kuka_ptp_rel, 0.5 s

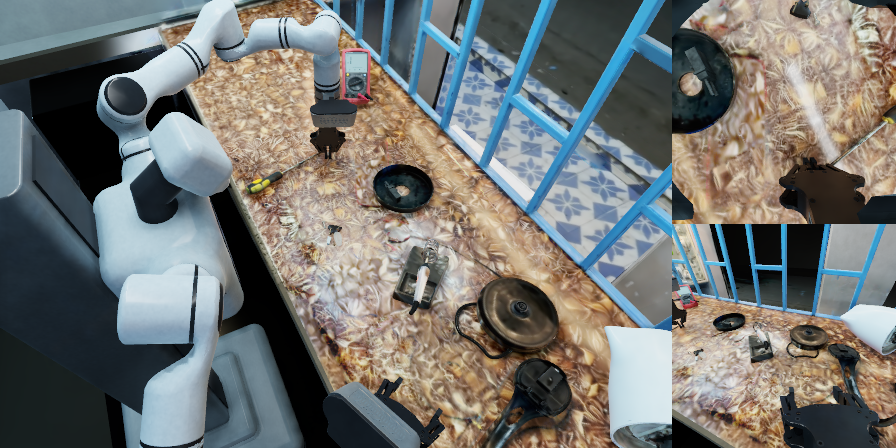R joints -26 79 -20 -103 -72 -103 142, 238 -418 138, 74 30 -60, 39 -92 2, 62. L joints -75 -70 127 59 90 98 -100, 402 219 11, 0 0 -100, -91 41 0, 6. Camera 72 -502 754, 27 54 -80, 90 -44 0

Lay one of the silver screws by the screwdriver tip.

L: PTP_REL {A1 -0.19, A2 0.17, A3 -0.12, A4 0.26, A5 -0.16, A6 0.25, A7 -0.12}
L: GRIP(21.2)
